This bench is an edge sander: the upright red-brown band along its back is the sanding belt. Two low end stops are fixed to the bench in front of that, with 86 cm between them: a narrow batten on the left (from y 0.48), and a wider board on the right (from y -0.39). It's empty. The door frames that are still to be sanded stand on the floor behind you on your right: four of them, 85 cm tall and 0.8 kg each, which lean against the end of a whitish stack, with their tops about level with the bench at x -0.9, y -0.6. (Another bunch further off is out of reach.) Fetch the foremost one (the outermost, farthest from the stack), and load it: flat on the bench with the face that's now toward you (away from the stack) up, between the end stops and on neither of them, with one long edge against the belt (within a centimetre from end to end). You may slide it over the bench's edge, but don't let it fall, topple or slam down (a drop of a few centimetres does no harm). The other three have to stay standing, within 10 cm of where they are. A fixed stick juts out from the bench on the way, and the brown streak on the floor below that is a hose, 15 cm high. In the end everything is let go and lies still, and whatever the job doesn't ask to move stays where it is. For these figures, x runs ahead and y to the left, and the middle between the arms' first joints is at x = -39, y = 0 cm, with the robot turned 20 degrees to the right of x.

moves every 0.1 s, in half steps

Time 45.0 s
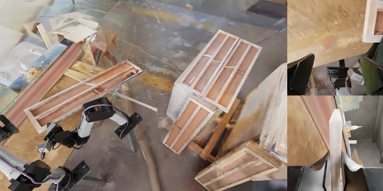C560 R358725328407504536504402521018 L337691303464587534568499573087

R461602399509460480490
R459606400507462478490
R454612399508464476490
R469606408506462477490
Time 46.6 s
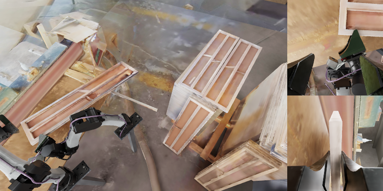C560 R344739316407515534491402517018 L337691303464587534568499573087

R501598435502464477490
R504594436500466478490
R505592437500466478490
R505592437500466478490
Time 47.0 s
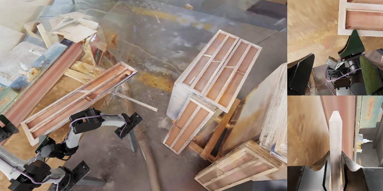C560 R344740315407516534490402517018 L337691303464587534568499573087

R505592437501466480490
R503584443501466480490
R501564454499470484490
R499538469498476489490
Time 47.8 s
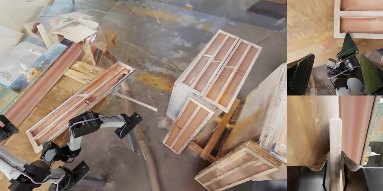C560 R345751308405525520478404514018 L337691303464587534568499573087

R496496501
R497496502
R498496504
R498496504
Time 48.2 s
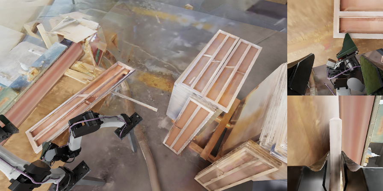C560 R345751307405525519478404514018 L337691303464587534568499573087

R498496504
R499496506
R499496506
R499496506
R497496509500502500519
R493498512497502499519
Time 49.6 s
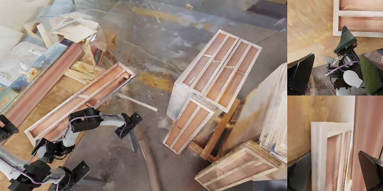C560 R340756308411545509459413525087 L337691303464587534568499573087

R539490491468516473500
R553488482473516477500
R563474476480518484500
R570462464486518490500
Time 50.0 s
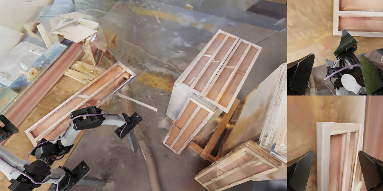C560 R345755302415553503451420534087 L337691303464587534568499573087

R572442486491518494500
R571428521496520493500
R570420552500524493500
R575440582499528491500
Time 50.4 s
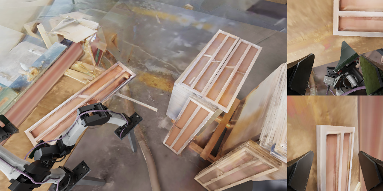C560 R351741297414551497452421537087 L337691303464587534568499573087

R576468603497532488500
R576490617497532485500
R567508628495534482500
R561518627491534482500
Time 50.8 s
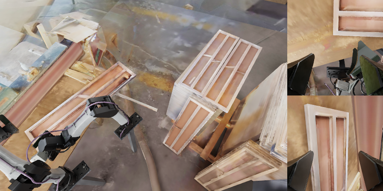C560 R358735310414552503454422542087 L337691303464587534568499573087

R560526621487534480500
R554530591488528482500
R555528588486528483500
R555528593485530484500
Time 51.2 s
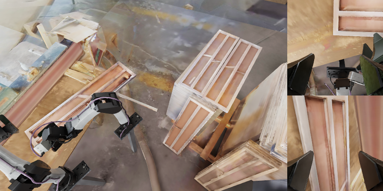C560 R361736322416554506455425549087 L337691303464587534568499573087

R561526608482532483500
R553522589486530485500
R552512583483530489500
R550504584482532490500
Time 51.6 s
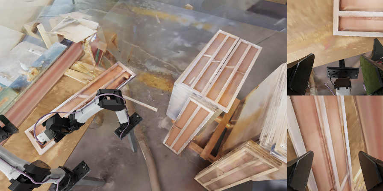C560 R364734334417555510459429557087 L337691303464587534568499573087

R552500595478536493500
R549502583483534492500
R555504577483532492500 L499504513500506500500
R560506578480534491500 L496508527497514499500
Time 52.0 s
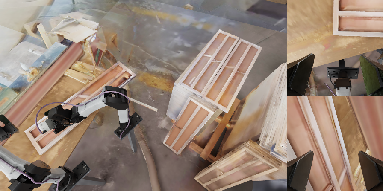C560 R365729346416552515468431565087 L337691303464587534569499573087

R565504589478536493500 L493514538497518499500
R559506576481534493500 L492512536497518499500
R562508570481532493500 L491512544498522501495
R565512570480534491500 L489512557499526503495
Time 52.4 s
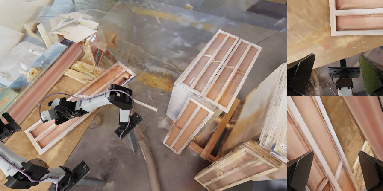C560 R369725357415549520478434572087 L337694308470589534574500567084

R572508585478538493500 L489514571499532503500
R566512569480534491500 L488510558501526502500
R571512561478532493500 L492510560502526503500
R576516562477534494500 L496512564502530503500
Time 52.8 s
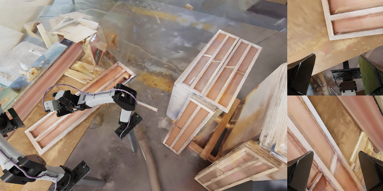C560 R373720368416547527489437576087 L336697315474590535582501557083

R582514575475538495500 L501516578502536503500
R573518557478534493500 L496514564501528502500
R574520552477532494500 L498516563501528502494
R580522553477534494500 L503518567504530502494
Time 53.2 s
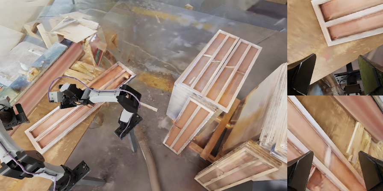C560 R380717378418546534500440580087 L337701324480591536589502545079

R591518567476540496500 L510522577503536501500
R580520550478534495500 L506518565503530501500
R582524542475534495500 L508520564503528501500
R587530542473536496500 L513522568503530501500
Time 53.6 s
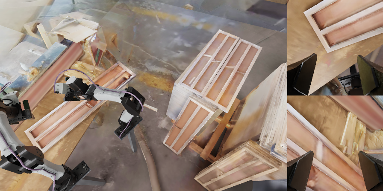C560 R388713388420543542512443581087 L339705332485592537594502533077

R599528553473540496500 L520526578503534501500
R584530538475534495500 L515522567503530501500
R586530533473534496500 L515524564503530501494
R590534532472536497500 L519524566503530501494
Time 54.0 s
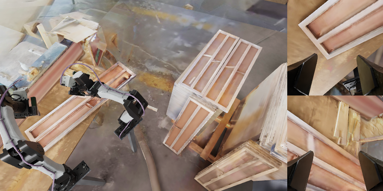C560 R397711397425543550524447581087 L343709341490592537598503519074

R603532541471542500500 L527530578503534501500
R586534525475536497500 L523526564502528499500
R587538520473536499500 L527530564502530499500
R594542520470538498500 L531530566503532498500
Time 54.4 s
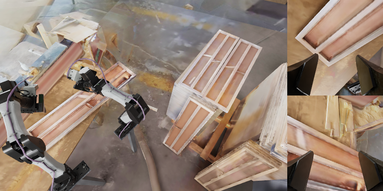C560 R406710404430542558536450579087 L347714349495593536600503506072

R611540528468544499500 L539536575502536499500
R587538513473536499500 L532530560503528498500
R583542503471536500500 L534534559503528498494
R589544504469538501500 L538536559503530498494
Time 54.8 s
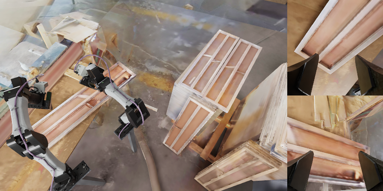C560 R417709410438543565547454575087 L352719357500593536600503492068

R605544511468544502500 L546546568501536497500
R585544502472536501500 L540538558499530496500
R579546494471536502500 L543538555501530497500
R583548492471538502500 L547536553503530498500
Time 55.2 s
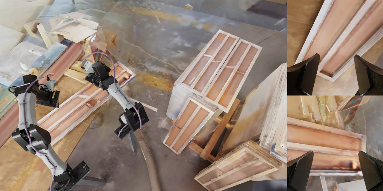C560 R427709414446544572558458570087 L359725364506594534598502478067

R600550497469544504500 L555542559501534497500
R582548490471536502500 L546538549501528497500
R580550484469536504500 L548542548499528496494
R581552481467538505500 L550544544499530496494
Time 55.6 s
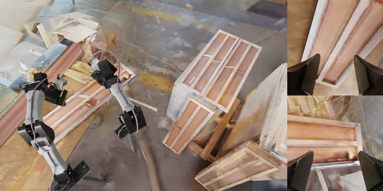C560 R438710417455546577568462563087 L366730371510594531594502465063

R596552483468544506500 L560550552499534496500
R574548478471538507500 L552544543501528494500
R570548471471536507500 L557544540501528494500
R571552470469538508500 L558544538502528496500
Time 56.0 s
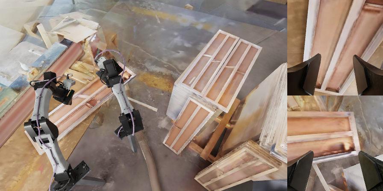C560 R447711419464548580576465555087 L374736376514594529588501453061

R581554471468542506500 L561552539499530496500
R569550470471536507500 L555550533497526495500
R545548466473526506500 L550544529498524494494
R528542465477520505500 L542532525501520494494
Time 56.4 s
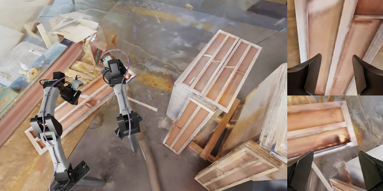C560 R455712419472551581582468548087 L381742380518595526582500443057

R520540465477518505500 L537526521502518496500
R520540468480518506500 L536528519499518496500
R520540468479518504500 L533530517499516496500
R520540468479518504500 L529530515498514494500
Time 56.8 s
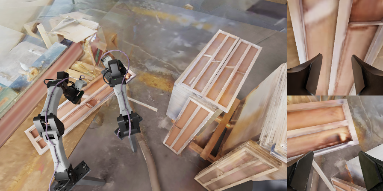C560 R455714418472552581582470548087 L385744382519595525579501438056

R519534474481516503500 L525526513498512494500
R516528480485514503500 L526524511498512494500
R515520486488510500500 L528524513499512496500
R512512492494508499500 L526522511499512496500
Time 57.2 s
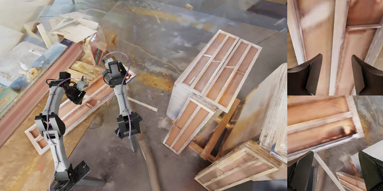C560 R456717415475558578585475546087 L387746382520595524577500436056

R508504497 L521518510499510496500
R506500501 L515518509498506494500
L513516508498506494500
L512516507498506494500
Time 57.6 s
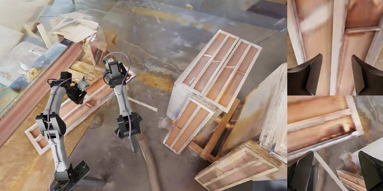C560 R457718414477558578586475544087 L388747383520595524576501435056

L512514504498504494500
L512514504497504495500
L509512503
L508508502
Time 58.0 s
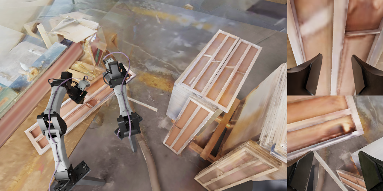C560 R457718414477558578586475544087 L389748384522594524575499434056

L507504496
R499496503 L504500495
R499496503 L502500496
R498496501
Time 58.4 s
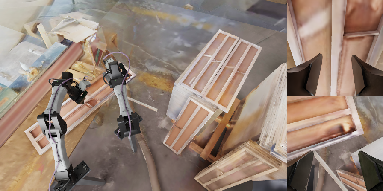C560 R457718414477558578586475544087 L390748385523594524574499433056

R498496501
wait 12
L500512500501502502500
L504526502502504503500
L504534507505506504500
L505526518510506505500
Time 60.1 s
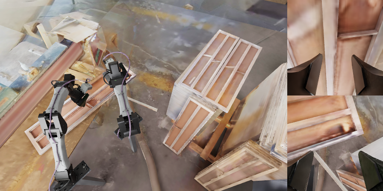C560 R457718414477558578586475544087 L391754381524595518573495432056

L499516527515506505500
L494510528515504505500
L490510525513502506500
L491508523512500504500
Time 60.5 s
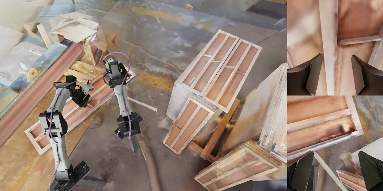C560 R457718414477558578586474544087 L392758382524595520572496431056

L491510520510500505500
L491510520510500505500
L491510520509500503495
L491508520509500503495
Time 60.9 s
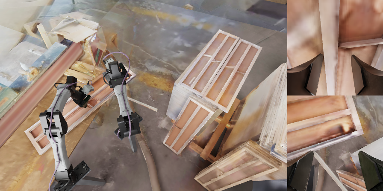C560 R457718414477558578586474544087 L392760383524595521572497431053

L492508517509500503494
L493512514508500505500
L492510513507500503490
L493508512507500503492
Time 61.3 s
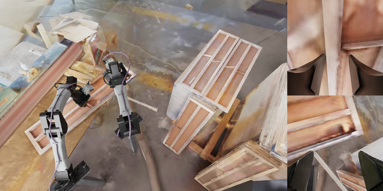C560 R457718414477558578586474544087 L391760384523595522572499431043

L495508510506500501495
L497508507
L497508507
L498508508
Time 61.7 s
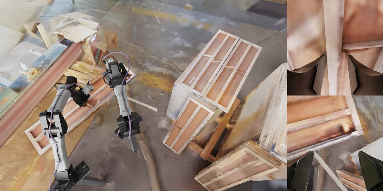C560 R457718414477558578586474544087 L391760384522595523572500431041

L497504507503500501483
L497500507503500501483
L495500508504500502465
L499500503502500499474
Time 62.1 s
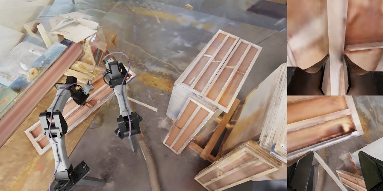C560 R457718414477558578586474544087 L391760385522595524572501431024

L499500503502500499477
L500502500500500500477
L500502500500500500477
L500486500
L500472500
L499446503
L499422503
L499424503
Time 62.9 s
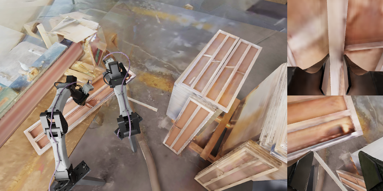C560 R457718414477558578586474544087 L391758384522595521572498431024

L500430507507500500490
L500442514512500500490
L499444520514500500490
L499444520514500500490
